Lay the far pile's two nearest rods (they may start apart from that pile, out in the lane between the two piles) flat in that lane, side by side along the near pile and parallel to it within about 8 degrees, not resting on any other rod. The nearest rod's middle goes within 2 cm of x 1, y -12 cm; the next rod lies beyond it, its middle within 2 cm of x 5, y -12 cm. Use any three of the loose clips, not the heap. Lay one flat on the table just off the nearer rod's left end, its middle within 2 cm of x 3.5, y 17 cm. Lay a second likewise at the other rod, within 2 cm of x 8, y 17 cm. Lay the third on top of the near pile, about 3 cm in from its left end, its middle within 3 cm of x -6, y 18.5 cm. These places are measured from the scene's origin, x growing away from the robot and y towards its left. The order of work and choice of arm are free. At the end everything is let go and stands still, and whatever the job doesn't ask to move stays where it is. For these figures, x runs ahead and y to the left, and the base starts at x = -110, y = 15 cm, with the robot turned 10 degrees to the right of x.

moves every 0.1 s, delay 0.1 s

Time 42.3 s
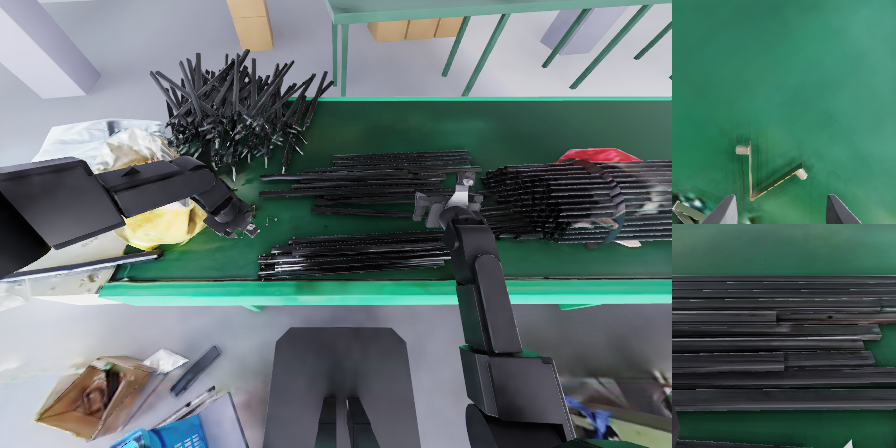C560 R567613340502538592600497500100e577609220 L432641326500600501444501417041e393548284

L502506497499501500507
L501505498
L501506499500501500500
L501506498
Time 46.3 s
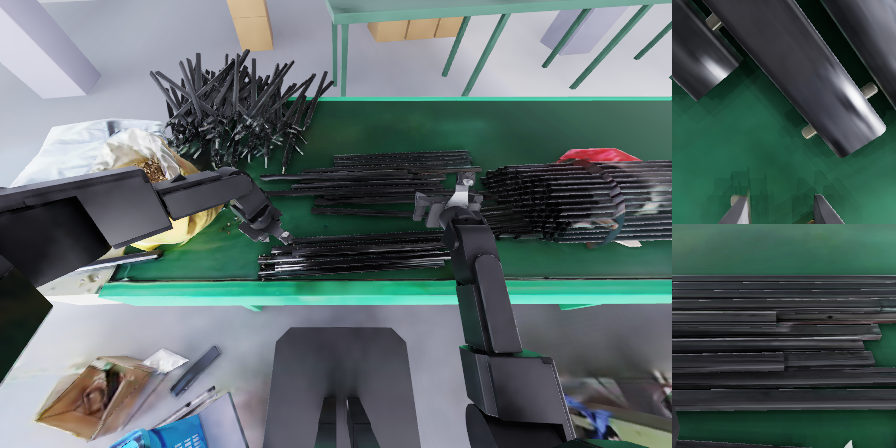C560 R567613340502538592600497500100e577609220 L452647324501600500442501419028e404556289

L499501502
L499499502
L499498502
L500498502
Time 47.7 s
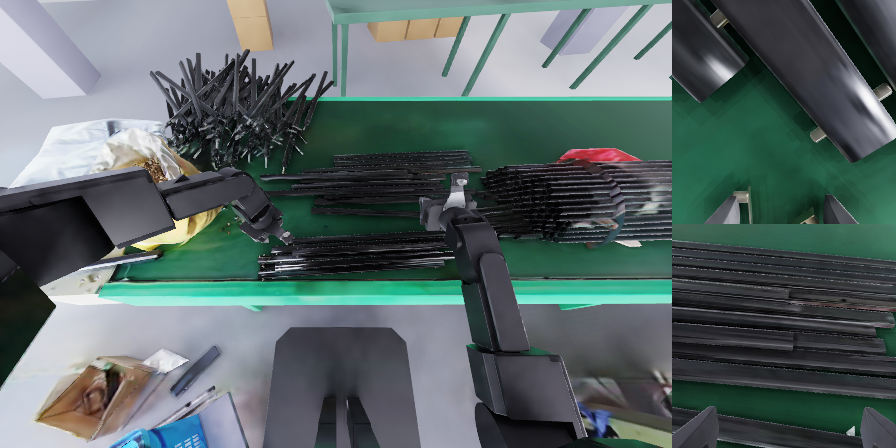C560 R566616339496547588599490510057e581608221 L452648325500600500442500418037e404556290

R492499506495491495500 L503469503
R495500505496492495500 L495469499503501498500
R493505503494491495500 L487469487
R495503505494490493500 L486465483
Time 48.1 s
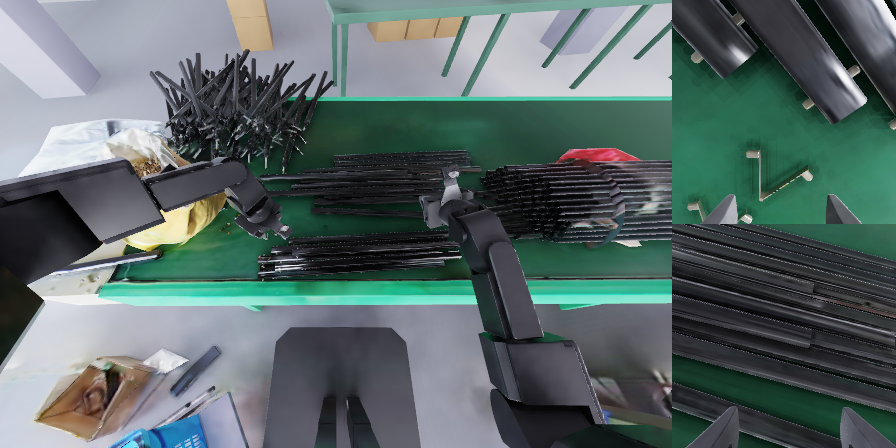C560 R563616340488555583595483525045e588606226 L452638323500600500442500418039e400553289

R495502505494490493500 L484468482e474474485
R495502505494491494500 L484472479e474473484
R495504504493491494500 L478476473
R496503504496494496500 L488485480
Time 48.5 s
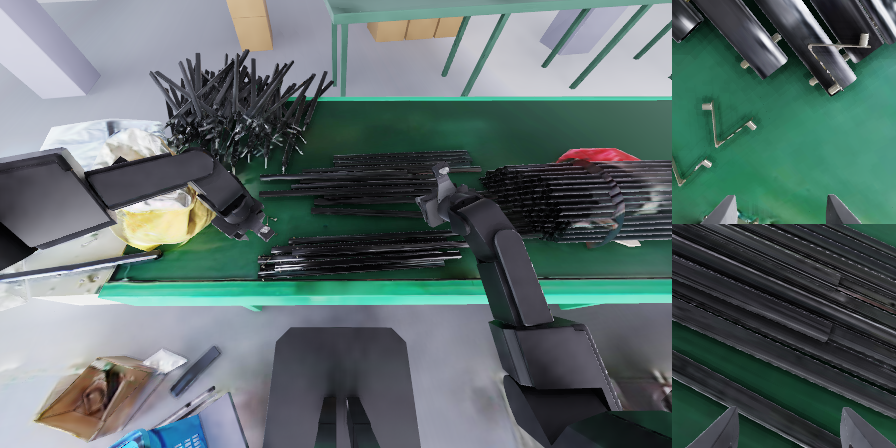C560 R560617340482563575589478539045e594604232 L444628317500600502442501418039e391545283

R496502505495492494500 L498492490
R493506503491488492500 L502496495
R494504507491486490500 L504497496
R495504508491486490500 L504497496
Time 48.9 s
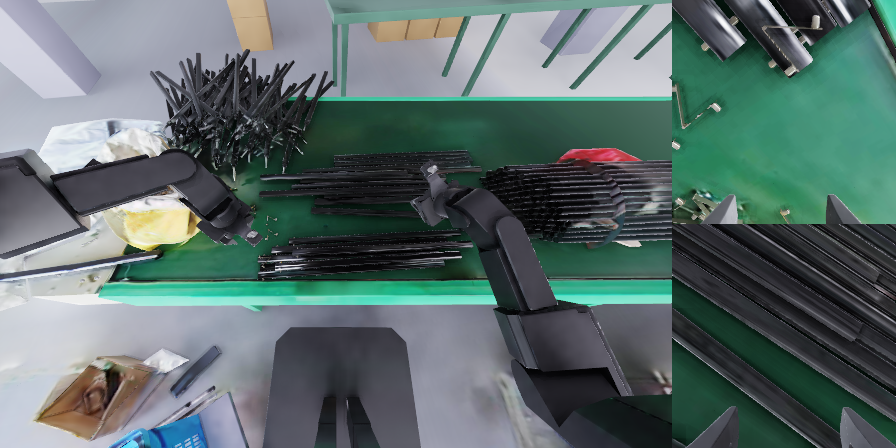C560 R557619341478572565581475554045e598601239 L440626314499600502443501418039e387542279

R493506506490486491500 L503497496e500491503
R494507505490487490500 L504497496e500491504
R495506505490487490500 L502495497
R494506505489486490500 L503495498
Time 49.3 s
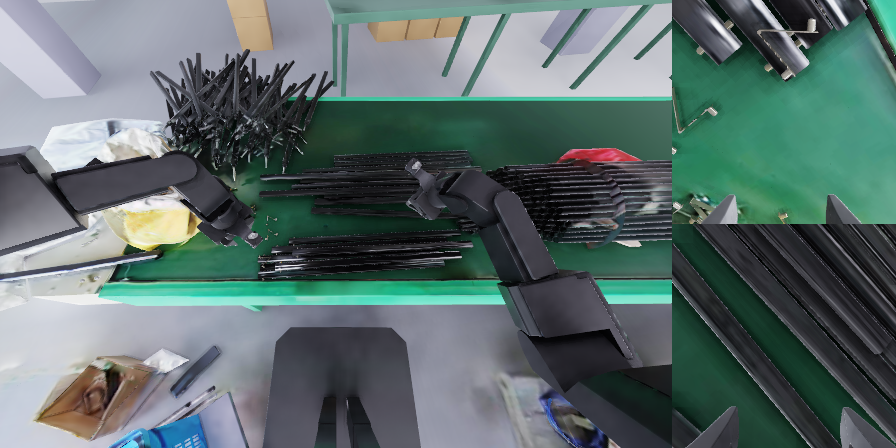C560 R554621341477584550564475573045e602596251 L440626313499600501442500418039e388541280

R496506506490487490500 L503495498
R496506507490487490500 L503495498
R495508505489487490500 L503495498
R495507506490487490500 L503495498
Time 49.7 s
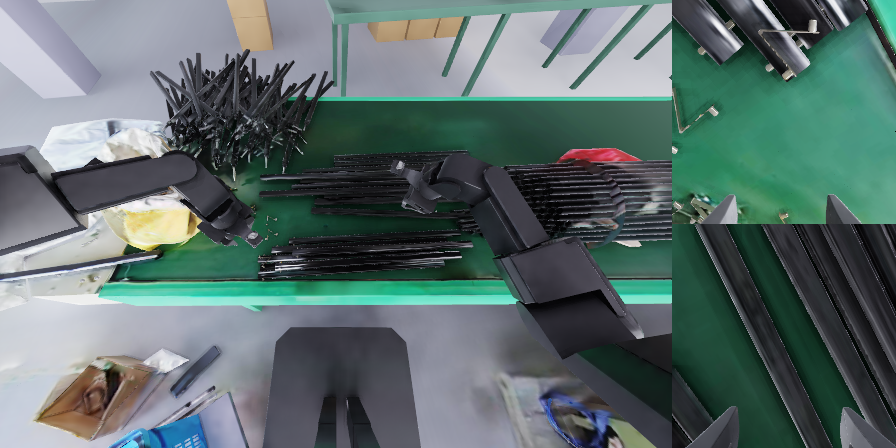C560 R551623342480593532544479587045e602590263 L441626313499600501442500418039e388541280

R493507505490487491500e502473537 L503495498
R492507504489487491500e501470538 L503496499
R499508504490486488500 L503496499e500493503
R503509505490488489500 L503496499e500492503
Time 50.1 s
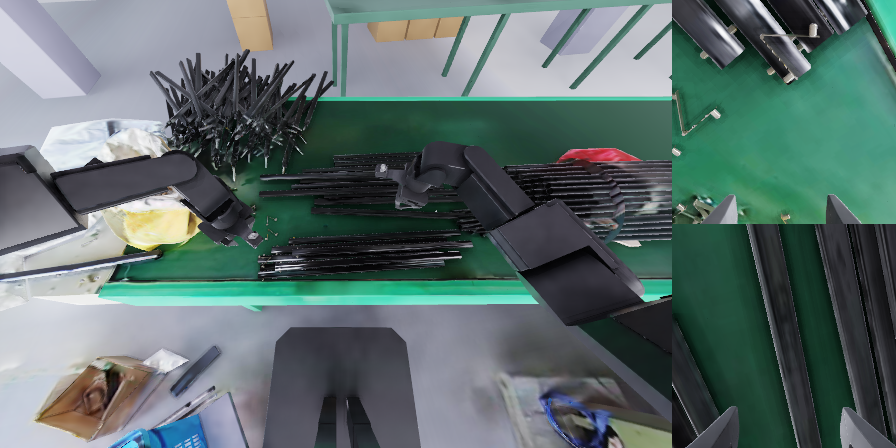C560 R546625343485597517525487596045e602582276 L441626313499600501442501419039e388541280

R497512503489488490500e489472535 L501496499
R490512503489487491500e484470537 L502498497
R496515505494492492500 L501498497
R497519504498499497500 L501498497
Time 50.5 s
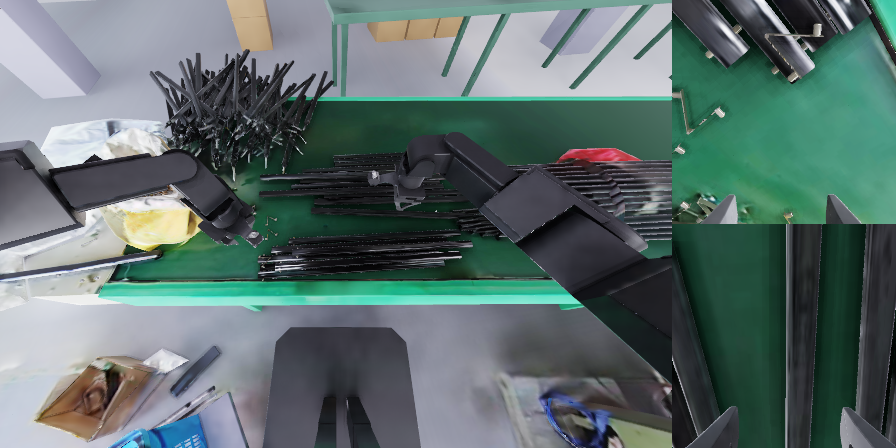C560 R546629344498600501505499600045e598572288 L441625313500600502442501419039e388539281

R499522498e496495506 L502498498
R499520496e498494506 L502498498
R504515497498499497500 L501498498
R503507504 L501498498
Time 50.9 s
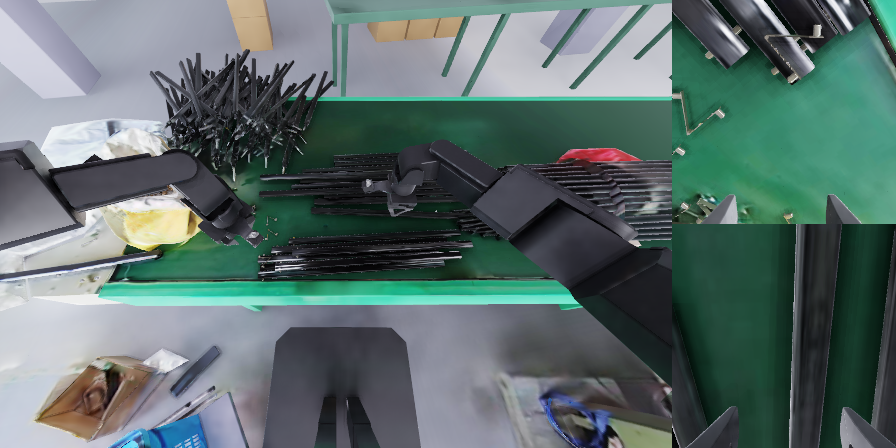C560 R545637343499600499503501600045e596571291 L441625313500600502442501419039e388539281

R502506504 L501498498
R499507502 L501498498
R497506502 L501498498
R496507501e496495506 L501498498
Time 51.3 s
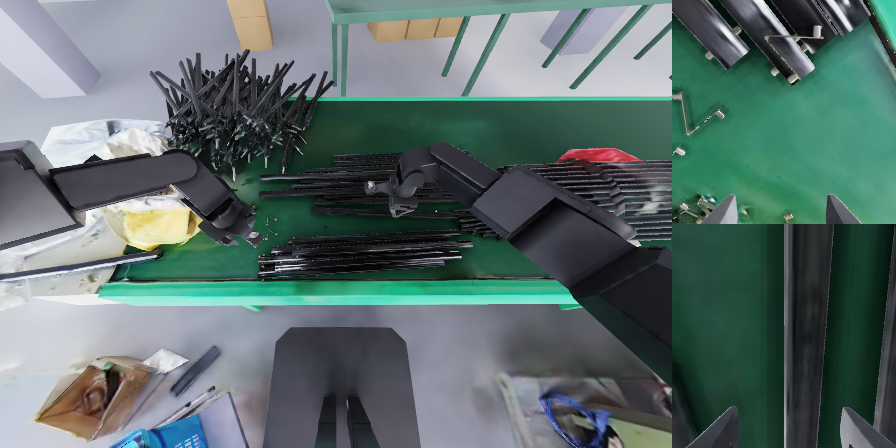C560 R546640344499600499505501600045e595570291 L442625313500600502442501419039e388539281

R497505501e497495505 L501498498
R500501502 L501498499
R499498503
R499497503
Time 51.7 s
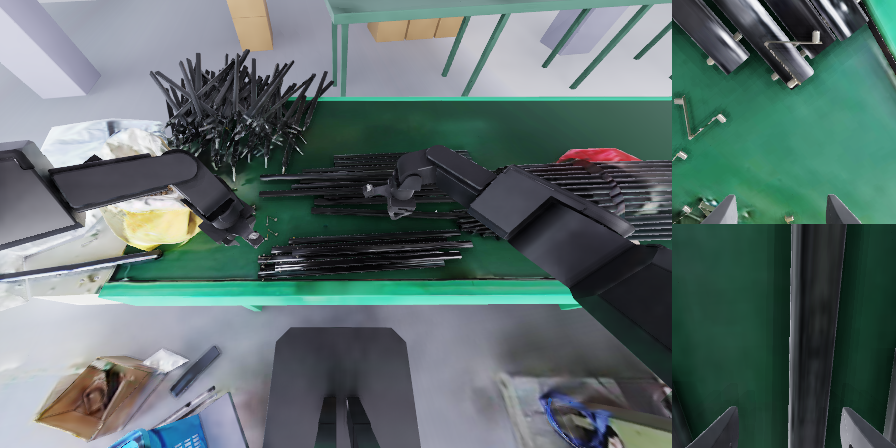C560 R546642343500600499504501600045e595570292 L442625313501600501441501419039e388539281

R498498503
R498498503
R498497503
R498497503
R498497503
R498497503
R498497504
R498498503
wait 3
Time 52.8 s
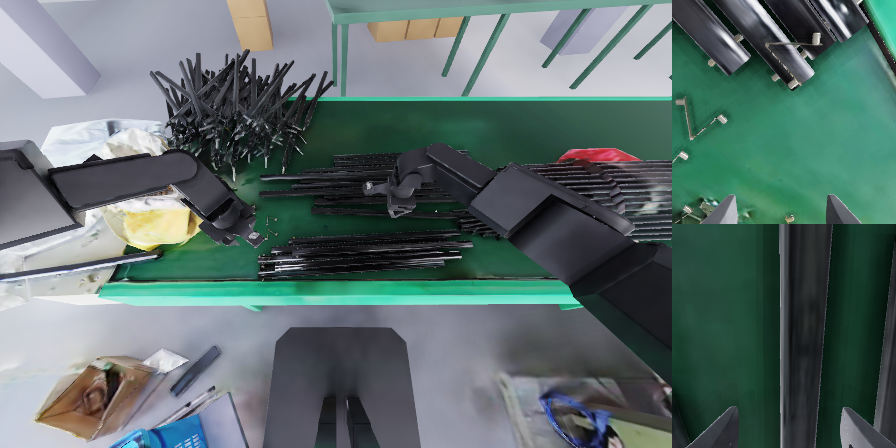C560 R546641344500600499505501600045e594569293 L442625313501600501441502419039e388539281

hold
hold
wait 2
R500501503
R500502506
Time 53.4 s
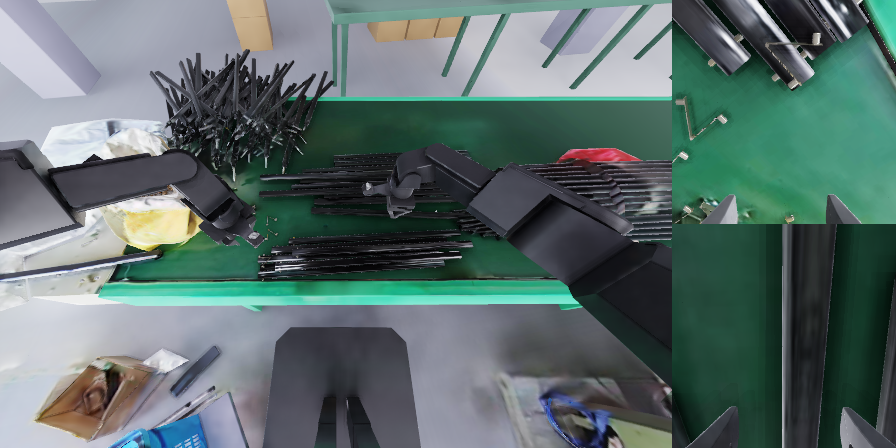C560 R545642344500600499504501600045e594569293 L442625313501600501441502419039e388539281

R501501505
R501503502
R501507500
R501508499
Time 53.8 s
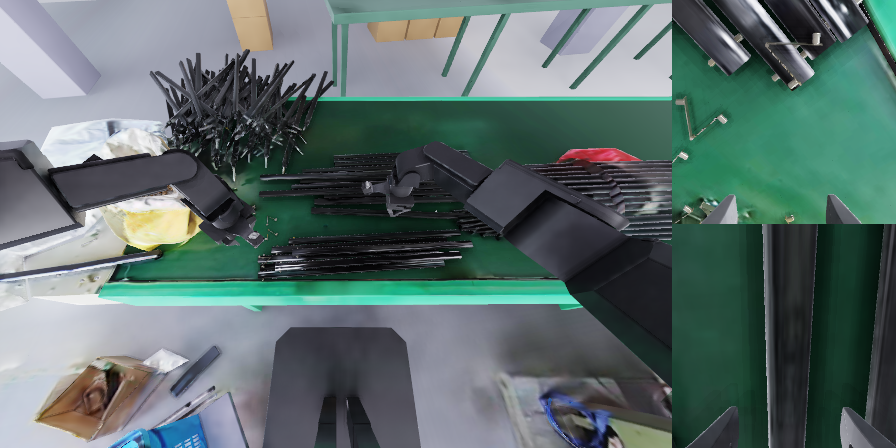C560 R545642346500600499504501600045e592569294 L442625313501600501441502419039e388539281

R500507498
R501508498
R501508498
R501509497
